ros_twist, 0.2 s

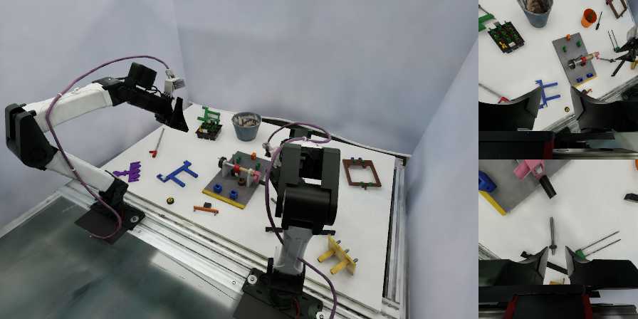R 283 -203 70, 26 33 -91, 84 -54 5, 38. L 285 205 230, 68 -43 -60, -40 -90 19, 65. Camera -290 -340 692, 68 37 -63, 47 -88 -1

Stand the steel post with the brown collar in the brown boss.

right_twist: {linear: {x: -0.005, y: -0.001, z: -0.003}, angular: {x: 0.02, y: 0.00, z: 0.01}}
right_gripper: {position: 0.038}
left_twist: {linear: {x: -0.008, y: 0.045, z: 0.038}, angular: {x: 0.43, y: -0.48, z: -0.23}}
left_gripper: {position: 0.065}
